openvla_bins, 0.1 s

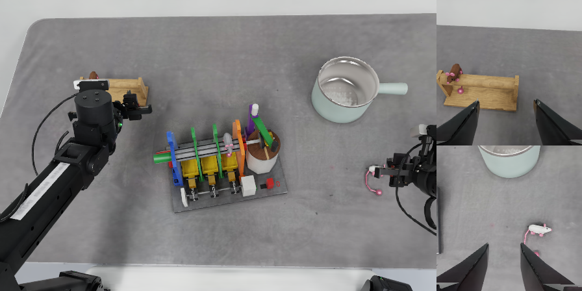R 352 35 689, -8 -21 98, 100 4 9, 27. L -229 -113 799, -4 -58 81, 100 -7 0, 46. Camera 866, -3 -41 -91

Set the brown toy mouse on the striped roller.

128 128 128 128 128 128 78 117 124 135 128 128 128 137
